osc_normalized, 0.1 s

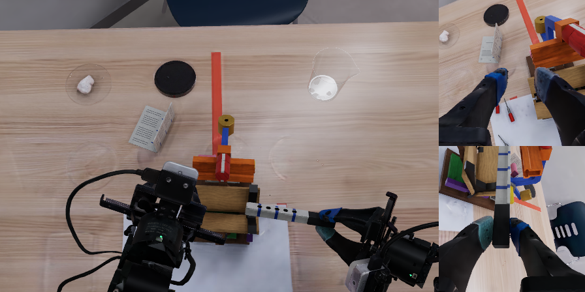R 240 -153 146, 50 80 -34, 69 -13 72, 15. L 296 58 197, 80 -14 -59, -30 -94 -18, 26. Camera 125 2 814, 33 -1 -94, -3 -100 0

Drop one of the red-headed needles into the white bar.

[0.000, 0.000, 0.000, 0.000, 0.000, 0.000, 0.93, -0.017, 0.034, -0.051, -0.019, 0.031, 0.058, 0.42]
